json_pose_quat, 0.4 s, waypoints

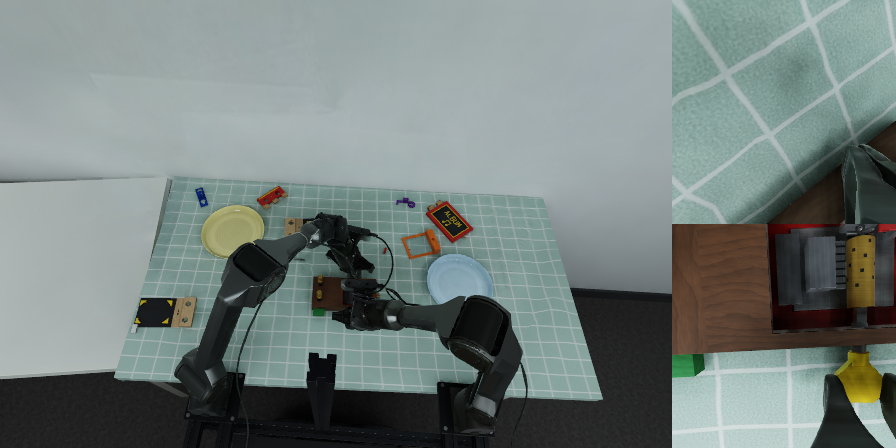R 189 -42 27, 25 -4 -97, -3 -100 3, 25. L 318 -31 23, -14 -36 -92, -45 -81 38, 0. Camera -141 30 1025, 53 1 -85, 6 -100 3
{"right": {"position": [0.189, -0.042, 0.027], "rotation": [0.017, 0.992, -0.013, 0.126], "gripper": 0.025}, "left": {"position": [0.318, -0.031, 0.023], "rotation": [0.194, 0.951, -0.239, -0.025], "gripper": 0.000}}

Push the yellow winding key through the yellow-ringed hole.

{"right": {"position": [0.196, -0.042, 0.028], "rotation": [0.012, 0.991, -0.007, 0.131], "gripper": 0.013}, "left": {"position": [0.304, -0.030, 0.019], "rotation": [0.189, 0.951, -0.243, -0.041]}}
